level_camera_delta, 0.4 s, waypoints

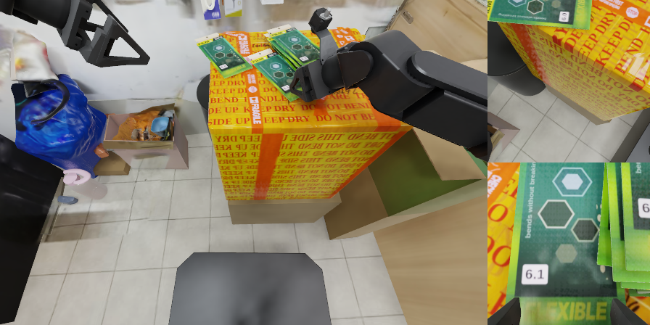R 138 301 379, -34 73 59, 86 -1 51, 56. L -198 196 352, 54 74 40, 59 1 -81, 99. Base. Camera 327, 0 87 50, 100 0 0

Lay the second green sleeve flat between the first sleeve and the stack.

R500508499501501501478 L500500500500500500500 B500500500
